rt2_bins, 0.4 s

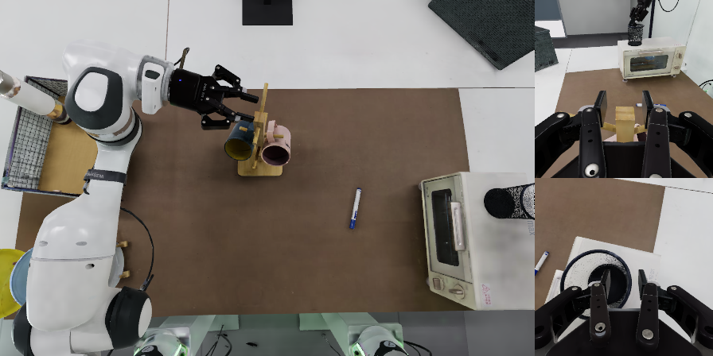R 513 -666 298, 52 16 -84, 22 -98 -5, 40. L 709 38 371, -20 -96 -21, -98 20 1, 41. Camera 479 12 882, 15 -1 -99, -2 -100 1

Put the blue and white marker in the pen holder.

0 126 128 132 128 128 128 139 128 128 128 128 127 127 135
